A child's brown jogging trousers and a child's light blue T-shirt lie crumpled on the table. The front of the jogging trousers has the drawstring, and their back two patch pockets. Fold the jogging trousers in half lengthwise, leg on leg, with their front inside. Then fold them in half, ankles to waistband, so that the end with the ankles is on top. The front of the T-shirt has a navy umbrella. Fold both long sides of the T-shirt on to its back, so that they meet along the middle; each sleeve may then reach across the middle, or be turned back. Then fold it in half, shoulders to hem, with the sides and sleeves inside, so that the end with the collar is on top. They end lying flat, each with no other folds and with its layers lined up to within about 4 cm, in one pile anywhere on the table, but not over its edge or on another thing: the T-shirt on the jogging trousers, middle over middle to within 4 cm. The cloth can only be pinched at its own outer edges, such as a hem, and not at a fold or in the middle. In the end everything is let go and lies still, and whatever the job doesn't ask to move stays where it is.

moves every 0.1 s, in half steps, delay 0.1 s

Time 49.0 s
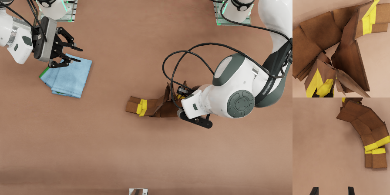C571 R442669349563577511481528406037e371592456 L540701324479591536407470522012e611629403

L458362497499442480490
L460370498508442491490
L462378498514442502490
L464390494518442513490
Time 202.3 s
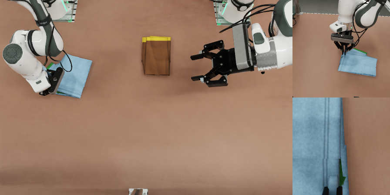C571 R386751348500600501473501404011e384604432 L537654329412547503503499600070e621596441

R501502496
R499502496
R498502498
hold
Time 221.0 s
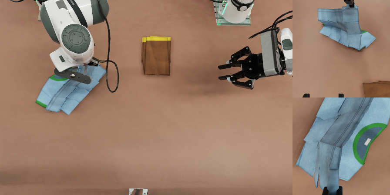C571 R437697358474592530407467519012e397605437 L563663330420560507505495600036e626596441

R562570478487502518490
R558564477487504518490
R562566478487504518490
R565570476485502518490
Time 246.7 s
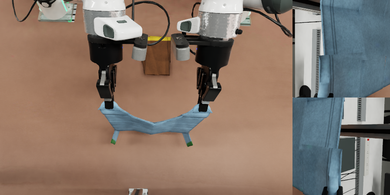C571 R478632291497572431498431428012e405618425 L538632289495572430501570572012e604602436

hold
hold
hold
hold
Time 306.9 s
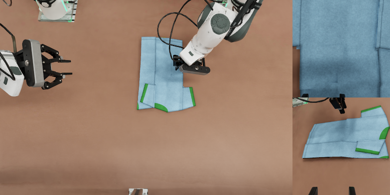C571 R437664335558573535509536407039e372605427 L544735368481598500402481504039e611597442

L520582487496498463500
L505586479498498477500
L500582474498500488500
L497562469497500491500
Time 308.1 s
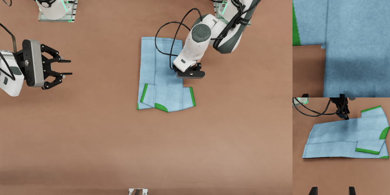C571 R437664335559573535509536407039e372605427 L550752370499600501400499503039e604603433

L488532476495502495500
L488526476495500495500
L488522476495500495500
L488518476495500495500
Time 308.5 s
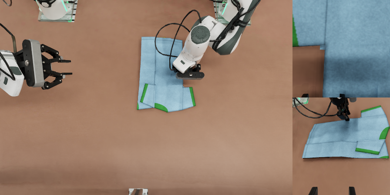C571 R437664335558573535509536407039e372605427 L550754370499600501400499503039e603604432

L488518476495500495500
L490520476495502495500
L489518480
L492516487
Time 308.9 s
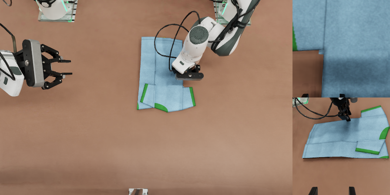C571 R437664335559573535509536407039e372605427 L549755368500600499400500503039e603605431

L495510493
L499502496
L502496500
L504492501
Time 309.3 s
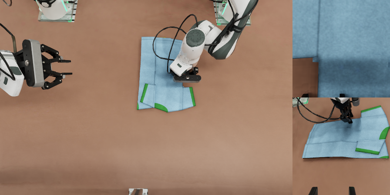C571 R437664335559573535509536407039e372605427 L548758367501600498400501504039e601607429

L504492503
L504492503
L503492505
L503492505
L503494505
L503494505
L503496505
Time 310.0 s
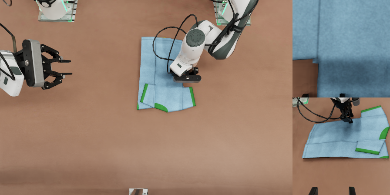C571 R437664335559573535509536407039e372605427 L548757366501600498400501504039e601607429

L505498507
L505500507
L505500507
L503500505
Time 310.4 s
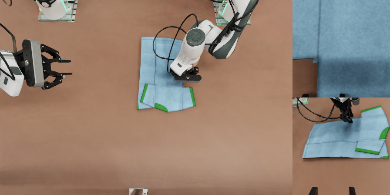C571 R437664335559573535509536407039e372605427 L548757366501600498400501504039e601607429

hold
hold
hold
hold
L502500500500500500462
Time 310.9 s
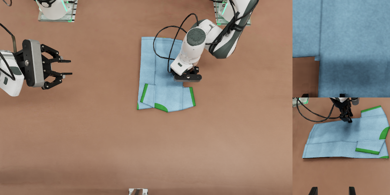C571 R437664335559573535509536407039e372605427 L548757367501600498400501504039e601607429

L504500499500500500462
L504500499500500500462
L504500499500500500478
L504500499500500502489
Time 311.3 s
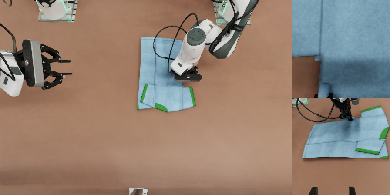C571 R437664335559573535509536407039e372605427 L548757367501600498400501504012e601606429

L504500499500500502489
L502500498500500502489
hold
hold
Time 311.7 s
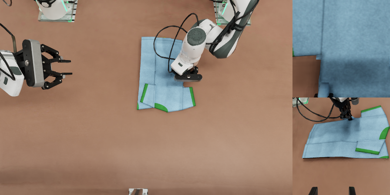C571 R437664335559573535509536407039e372605427 L549757367501600498400501504012e602606430

hold
hold
L494470501501500494490
L489440502500500486490
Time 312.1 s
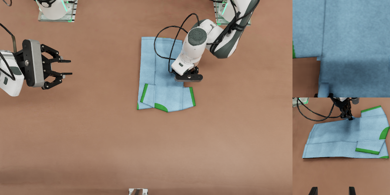C571 R437664335559573535509536407039e372605427 L549757367501600498400501504012e602606430

L479414505498500473490
L467394501496500465490
L454392499495498459490
L448398496493498454490
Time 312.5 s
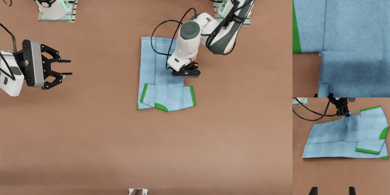C571 R437664335559573535509536407039e372605427 L548746368512599498401512505012e602603435

L443414491494498450490
L439430486494498448490
L430452483494496448490
L422472479493496446490
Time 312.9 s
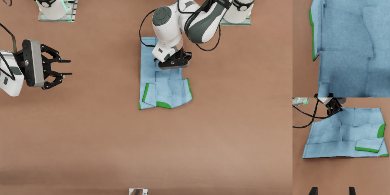C571 R437664335559573535509536407039e372605427 L542729371534594496406534506012e597604439

L415500476493496444490
L408518477493496444490
L404540478493498446490
L402554478492498450490
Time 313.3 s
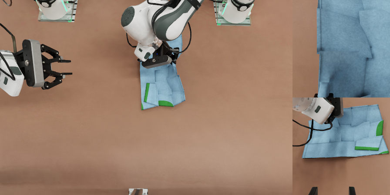C571 R437664335559573535509536407039e372605427 L533724371556583495417556506012e583615435

L410570479491498458490
L422576481491496468490
L436572484492496476490
L454550484492498485490
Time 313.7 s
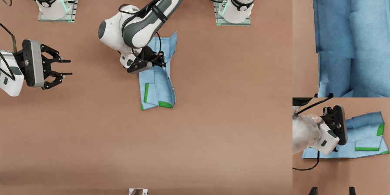C571 R437664335559573535509536407039e372605427 L523732371570571495429571506012e567636431

L463540488491498491490
L471532491493500495490
L475526494494500497490
L478526498494500497490
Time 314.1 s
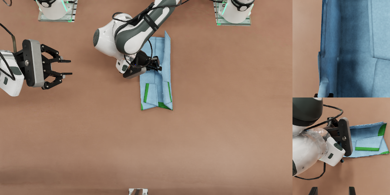C571 R437664335559573535509536407039e372605427 L519738369572569495431573504012e562648429

L480526501495502495490
L481530503495502495490
L481532505495502495490
L483532505495500495490
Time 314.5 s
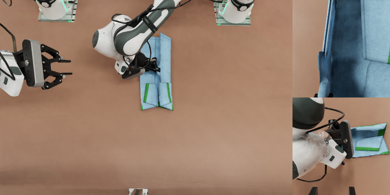C571 R437664335559573535509536407039e372605427 L517740368572569495431572504012e561651429

L483528503495500495490
L485522504495500495490
L487516504495500495490
L489512504495500495490
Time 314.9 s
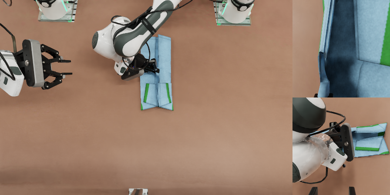C571 R437664335559573535509536407039e372605427 L516743368572569494431572504012e560654429

L491510505497500495490
L491510507497500495490
L491512505
L489508502
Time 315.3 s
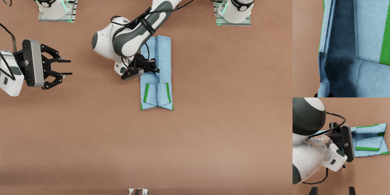C571 R437664335559573535509536407039e372605427 L516743369573568494432573504012e560656429

L490502498
L495496495
L497492495
L501494496
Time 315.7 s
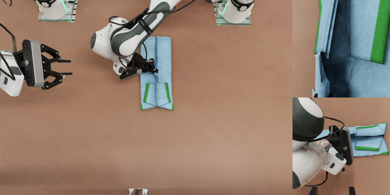C571 R437664335559573535509536407039e372605427 L515745369573567493433574503012e559659430

L502496498
hold
L504500503
L504500503
L504500503
L504500503
L503500505
L501500504
L501500504
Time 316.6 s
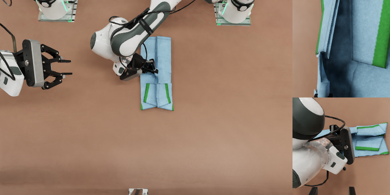C571 R437664335559573535509536407039e372605427 L515744368573568493432574503012e559659430

L501500504
L501500504
hold
hold
hold
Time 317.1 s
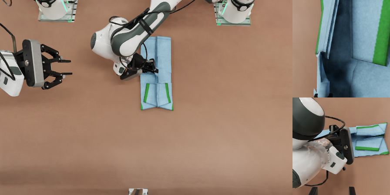C571 R437664335559573535509536407039e372605427 L515744369573568493432574503012e559658430

hold
hold
hold
hold
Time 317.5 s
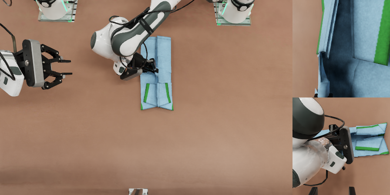C571 R437664335559573535509536407039e372605427 L515744369573568493432574503012e559658430

hold
hold
hold
L498500500500500500521
L498500500500500500521
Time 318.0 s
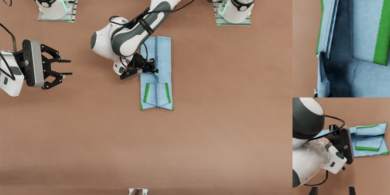C571 R437664335559573535509536407039e372605427 L515744369573568493432573503012e559658430

L498500500500500500521
L498500500500500500512
hold
hold
